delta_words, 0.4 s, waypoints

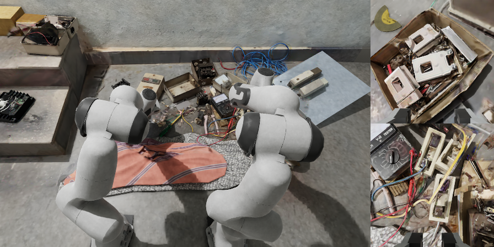R 357 933 714, 0 100 0, 98 0 -20, 17. L -226 1064 766, -28 94 21, 89 18 42, 43. Camera 1141, 2 83 56, 100 -3 0

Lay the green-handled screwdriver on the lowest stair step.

R right 0 open 2 L right 95 down 4 near 26 tipnear 9 cw 30 tipright 1 open 1
